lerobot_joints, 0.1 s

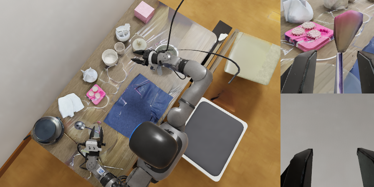R joints -103 -109 127 -6 -80 12 -18, 324 -291 229, 88 25 -41, -27 96 1, 32. L joints -14 37 -12 12 -31 -12 -48, 287 80 99, 50 -86 -8, -86 -50 2, 30. Camera 56 49 1202, 14 -20 -97, -82 -57 0
{"right_j1.pos": -103.3, "right_j2.pos": -108.7, "right_j3.pos": 126.7, "right_j4.pos": -6.2, "right_j5.pos": -80.3, "right_j6.pos": 12.1, "right_j7.pos": -18.1, "right_grip.pos": 39, "left_j1.pos": -13.9, "left_j2.pos": 37.3, "left_j3.pos": -12.0, "left_j4.pos": 11.9, "left_j5.pos": -31.4, "left_j6.pos": -12.1, "left_j7.pos": -48.2, "left_grip.pos": 36}

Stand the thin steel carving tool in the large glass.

{"right_j1.pos": -103.3, "right_j2.pos": -108.7, "right_j3.pos": 126.7, "right_j4.pos": -6.2, "right_j5.pos": -80.3, "right_j6.pos": 12.1, "right_j7.pos": -18.1, "right_grip.pos": 39, "left_j1.pos": -10.4, "left_j2.pos": 41.1, "left_j3.pos": -9.3, "left_j4.pos": 9.2, "left_j5.pos": -34.3, "left_j6.pos": -12.2, "left_j7.pos": -50.7, "left_grip.pos": 37}
